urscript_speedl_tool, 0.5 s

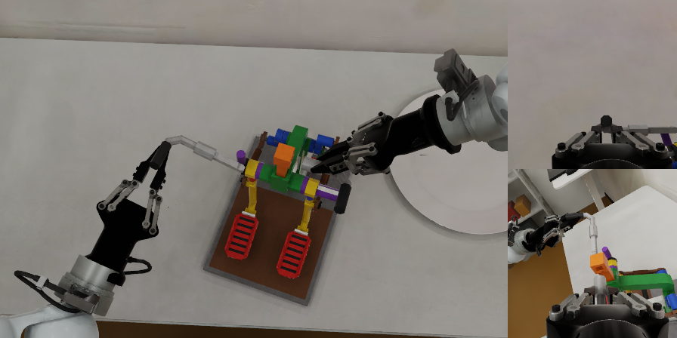R 92 778 364, -76 64 -2, 30 38 87, 19. L -133 783 383, 42 -20 88, 90 24 -37, 15. Camera 1092, 0 91 42, 100 0 0

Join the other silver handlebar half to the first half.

speedl(in_tool([0.000, 0.000, 0.000, 0.00, 0.00, 0.00]), a=5) # right
rq_move(255) # right
speedl(in_tool([0.007, 0.006, 0.005, 0.03, 0.00, -0.07]), a=5) # left
rq_move(255) # left
